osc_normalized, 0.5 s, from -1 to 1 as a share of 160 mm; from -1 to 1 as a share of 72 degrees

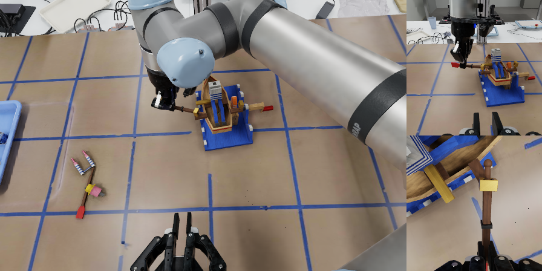R 570 94 143, -8 6 -100, -93 36 10, 8. L 259 38 282, 87 1 -50, 1 -100 0, 18. Camera 226 -16 698, 41 4 -91, -2 -100 -5

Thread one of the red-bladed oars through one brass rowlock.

[-0.008, -0.018, 0.000, 0.000, 0.000, 0.000, 1.00, 0.000, 0.000, 0.000, 0.000, 0.000, 0.000, 0.59]
